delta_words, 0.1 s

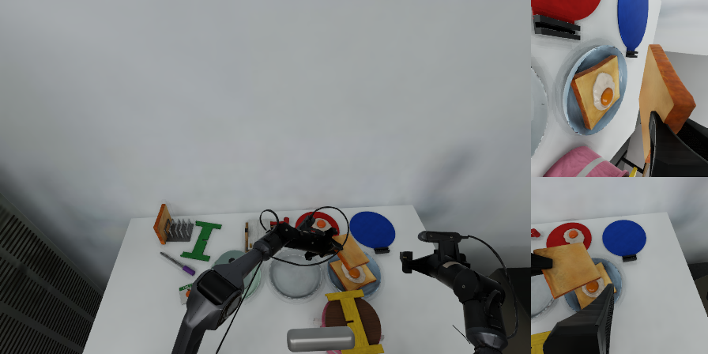R 406 698 381, 6 71 70, 100 -1 -7, 98. L 210 809 477, 84 53 12, 51 -84 15, 11. Camera 959, -2 71 70, 100 2 0

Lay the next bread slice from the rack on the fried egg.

R open 1 L right 18 down 18 near 8 tipnear 3 cw 3 tipright 2 close 2
